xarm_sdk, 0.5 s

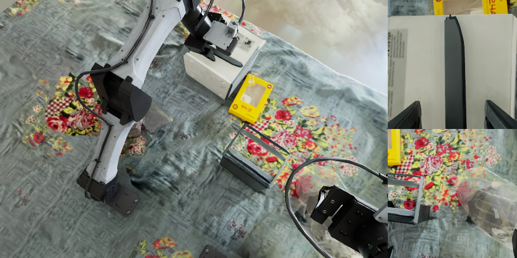R 272 -254 318, 49 2 -87, 4 -100 0, 98. L 505 149 171, 20 -47 -86, -98 -1 -22, 53. Camera 150 -1 751, 21 13 -97, 54 -84 0
right.set_servo_cartesian([272.2, -254.3, 318.5, -179.8, -29.2, 2.5])
right.set_gripper_position(850)
left.set_servo_cartesian([505.1, 148.5, 171.5, -165.7, -27.5, -95.9])
left.set_gripper_position(457)

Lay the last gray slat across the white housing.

right.set_servo_cartesian([272.2, -254.3, 318.6, -179.8, -29.2, 2.5])
left.set_servo_cartesian([443.0, 161.0, 256.6, -160.3, -28.0, -98.9])
left.set_gripper_position(468)
